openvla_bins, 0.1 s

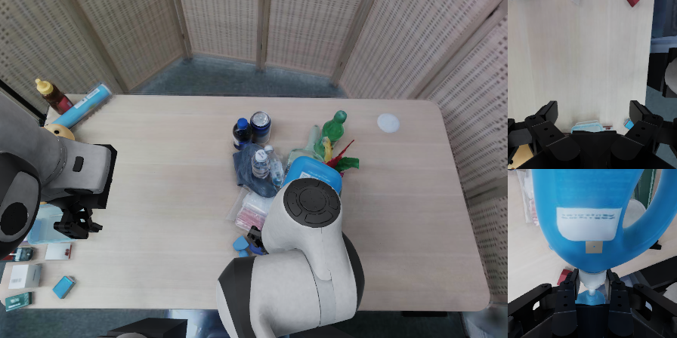R 45 184 652, -8 44 89, 90 42 -13, 30. L -287 64 563, 0 38 92, -1 92 -38, 85. Camera 854, 2 -36 -93

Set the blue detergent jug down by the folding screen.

129 128 129 128 130 128 0 128 128 128 128 128 128 255
